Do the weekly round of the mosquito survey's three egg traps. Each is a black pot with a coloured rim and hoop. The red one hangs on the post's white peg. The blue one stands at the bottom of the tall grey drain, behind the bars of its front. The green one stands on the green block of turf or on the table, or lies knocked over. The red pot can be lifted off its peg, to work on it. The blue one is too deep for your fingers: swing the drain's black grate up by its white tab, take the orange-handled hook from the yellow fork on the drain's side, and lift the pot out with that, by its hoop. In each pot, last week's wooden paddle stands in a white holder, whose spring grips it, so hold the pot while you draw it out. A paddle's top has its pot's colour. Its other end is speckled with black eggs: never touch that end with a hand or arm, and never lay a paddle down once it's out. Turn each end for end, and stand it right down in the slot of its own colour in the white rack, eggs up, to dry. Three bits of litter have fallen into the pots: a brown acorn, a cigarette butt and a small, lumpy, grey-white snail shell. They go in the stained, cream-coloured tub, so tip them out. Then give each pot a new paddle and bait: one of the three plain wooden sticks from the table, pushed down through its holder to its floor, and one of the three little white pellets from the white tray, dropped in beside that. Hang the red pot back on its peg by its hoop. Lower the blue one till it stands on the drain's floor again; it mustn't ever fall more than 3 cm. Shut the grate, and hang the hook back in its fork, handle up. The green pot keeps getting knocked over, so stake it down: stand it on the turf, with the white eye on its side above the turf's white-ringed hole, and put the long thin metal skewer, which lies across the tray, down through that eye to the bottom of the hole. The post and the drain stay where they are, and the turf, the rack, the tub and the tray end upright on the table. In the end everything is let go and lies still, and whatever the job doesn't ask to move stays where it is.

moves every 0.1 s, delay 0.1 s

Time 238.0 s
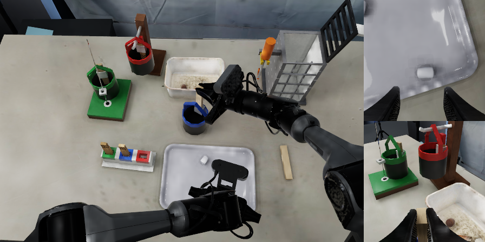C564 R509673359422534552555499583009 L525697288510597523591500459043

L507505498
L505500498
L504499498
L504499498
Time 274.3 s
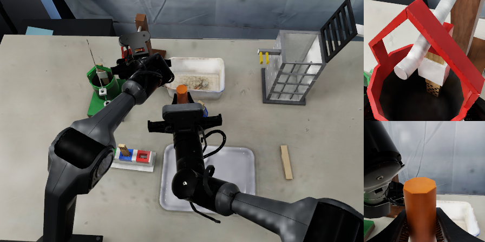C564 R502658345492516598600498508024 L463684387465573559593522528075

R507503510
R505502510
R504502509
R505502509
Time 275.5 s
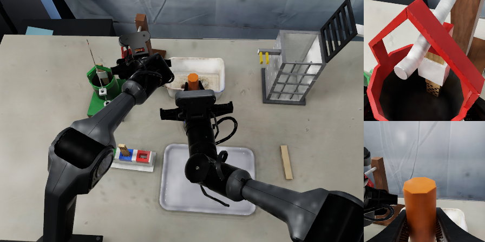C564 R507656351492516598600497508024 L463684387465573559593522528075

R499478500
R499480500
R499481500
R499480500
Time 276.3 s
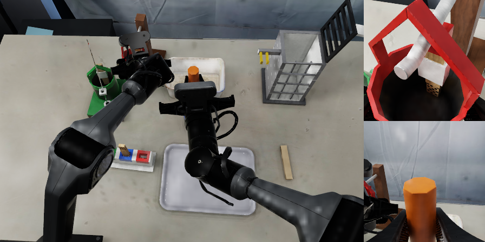C564 R507650352493518598600496508024 L463684387465573559593522528075

R498483499501499503490
R498490499502499503490
R498495499502499503490
R498495499501499503490
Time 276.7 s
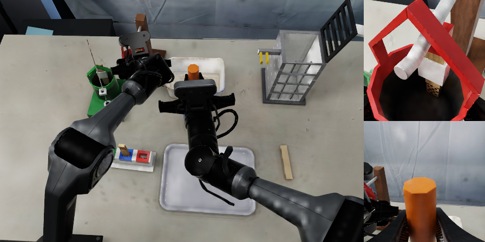C564 R507649352493517598600497508024 L463684387465573559593522528075

R499495499
R499494499
R499494500
R499494500
R499494500
R499494500
R498494499
R498494499
R498494499
R498494499
R498494499
R498494499
R499484499
R499475500
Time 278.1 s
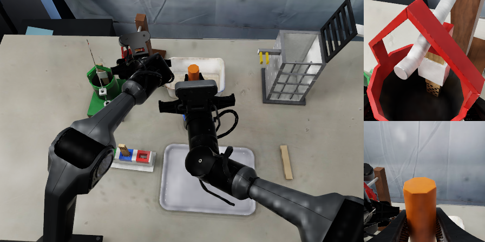C564 R507649351492517598600498508024 L463684387465573559593522528075

R506468504501497501490
R513466509501495501490
R519470513501492501490
R520475513501489500490
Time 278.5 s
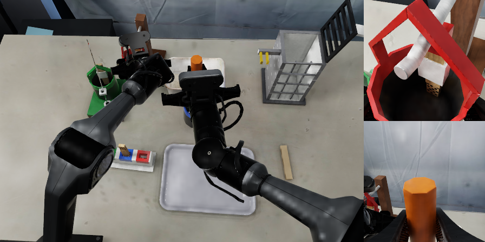C564 R510642353489517598599499511024 L463684387465573559593522528075

R514480509501486500490
R508484505501485499490
R500483501500483500490
R497480499500483500490
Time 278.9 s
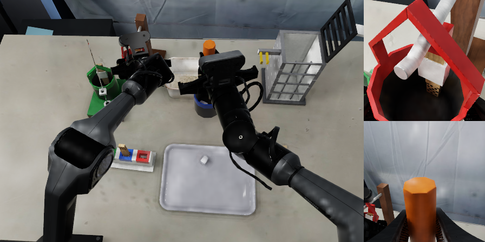C564 R515635358474516595596498527024 L463684387465573559593522528075

R493474499500482500490
R490467500501482501490
R487455505502484501490
R486448508502486502490
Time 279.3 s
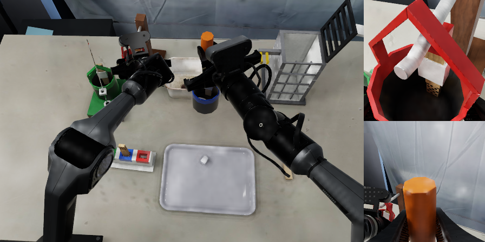C564 R513630359458518589590498543024 L463684387465573559593522528075

R490445516502492501490
R493448523500497501490
R504454529499504501490
R514458533499508501490
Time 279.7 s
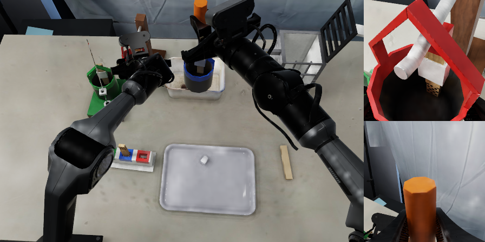C564 R509611366450516585586497552024 L463684387465573559593522528075

R527463535500512501490
R534467535500514501490
R542473531500515502490
R546477528501516502490
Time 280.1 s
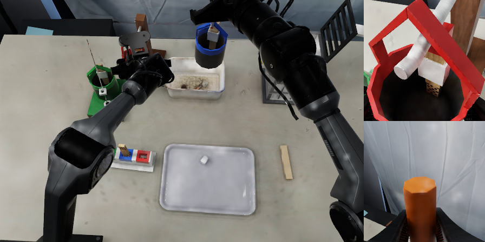C564 R520601378463517591592497538024 L463684387465573559593522528075

R550482523501514502490
R552484520501513502490
R554486516501512502490
R554487514502511502490
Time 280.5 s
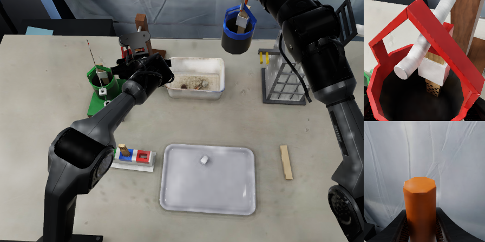C564 R538598385478518596597497522024 L463684387465573559593522528075

R555489510502510502490
R555489507502509502490
R555490502502508502490
R554490499503508502490
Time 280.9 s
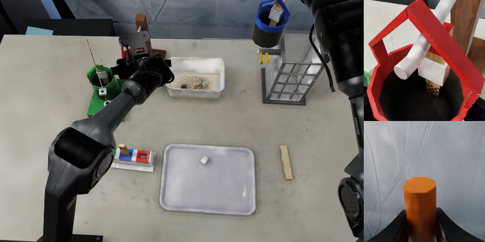C564 R559598388491518598600497510024 L463684387465573559593522528075

R551490495503507502490
R549488494504507502490
R538489494505505502490
R527490494505503502490
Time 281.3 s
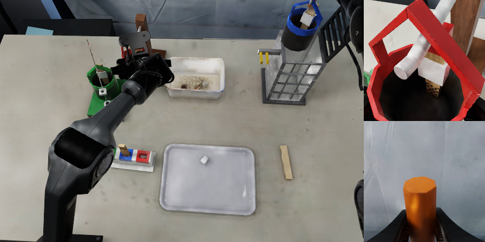C564 R577599386501520598600498500024 L463684387465573559593522528075

R513495495505501501490
R504499496505500501490
R499496497505499502490
R497491497505499502490
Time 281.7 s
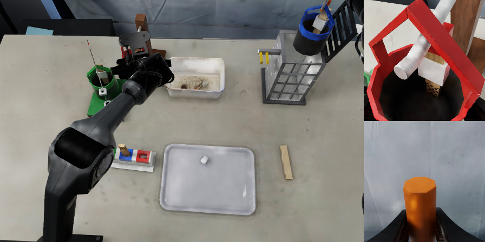C564 R580602386502520598600497498024 L463684387465573559593522528075

R498486497505499502490
R498484496505499502490
R498484496505499502490
R498484496505499502490
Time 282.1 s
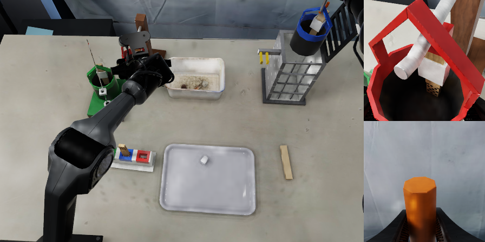C564 R580603386502520598600498498024 L463684387465573559593522528075

R498485497505499502490
R498485497505499501490
R499485497505499501490
R499485497505499502490
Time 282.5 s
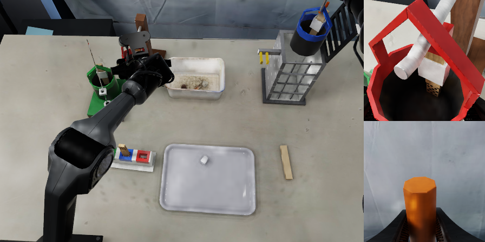C564 R580603386502520598600497499024 L463684387465573559593522528075

R498485497505500502490
R498485497505500502490
R498485497505499502490
R497485497505499501490
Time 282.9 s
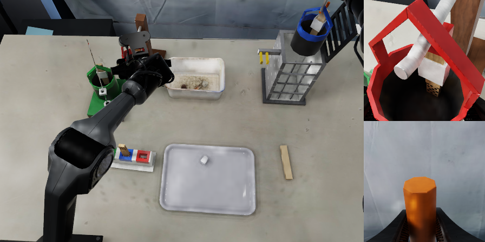C564 R581603386502520598600498498024 L463684387465573559593522528075

R497485497505499501490
R497485497505499502490
R497485497505499502490
R497485495504499502490
R497485493503499501490
R497485493503499501490
R497486494503499501490
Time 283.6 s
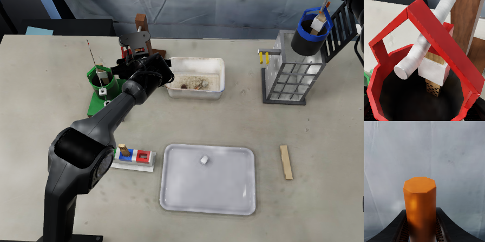C564 R580602385502520598600497498024 L463684387465573559593522528075

R497486495504499501490
R497486495504499501490
R497486495504499501490
R497487496504499502490
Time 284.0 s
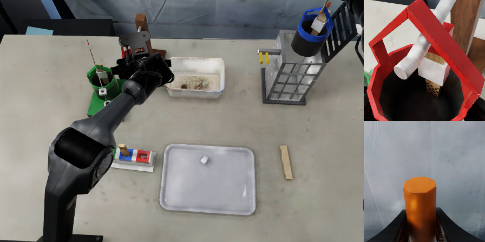C564 R580602385502520598600497498024 L463684387465573559593522528075

R497488496504499502490
R497489497503499501490
R497488497504499501490
R497488497504499501490
R497488497504499501490
R497488497504499501490
R497488497504499502490
R497488497504499502490
R497488497504499501490
R497490497504499501490
R497493498504499501490
R497495498504499502490
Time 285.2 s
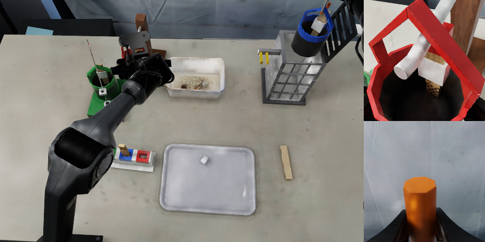C564 R580603385502520598600497498024 L463684387465573559593522528075

R497495498504499502490
R497496498504499501490
R497497497505499501490
R497498497505499501490
